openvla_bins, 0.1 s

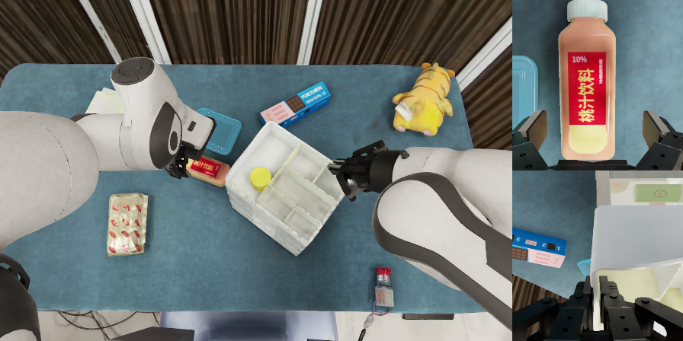R 160 -7 644, -50 -9 86, -61 74 -27, 5. L -155 -28 817, 12 40 91, -37 87 -33, 75. Camera 845, -1 -35 -94

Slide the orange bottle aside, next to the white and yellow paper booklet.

128 128 128 128 128 128 0 129 130 133 128 128 128 225
